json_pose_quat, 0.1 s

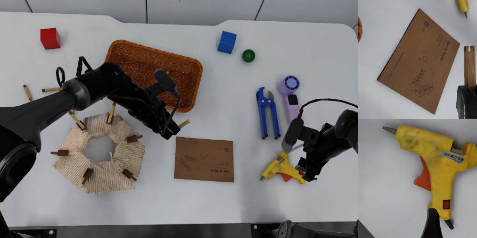R 204 -387 106, -1 1 -100, 85 -52 -1, 52. L 268 -38 164, -16 -66 -74, -78 -37 50, 6. Camera 3 7 862, 38 -8 -92, -2 -100 7
{"right": {"position": [0.204, -0.387, 0.106], "rotation": [0.007, -0.872, -0.489, 0.000], "gripper": 0.052}, "left": {"position": [0.268, -0.038, 0.164], "rotation": [0.352, 0.822, -0.438, 0.090], "gripper": 0.006}}

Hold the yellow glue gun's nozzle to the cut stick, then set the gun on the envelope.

{"right": {"position": [0.186, -0.405, 0.074], "rotation": [0.003, -0.871, -0.492, -0.004], "gripper": 0.051}, "left": {"gripper": 0.000}}
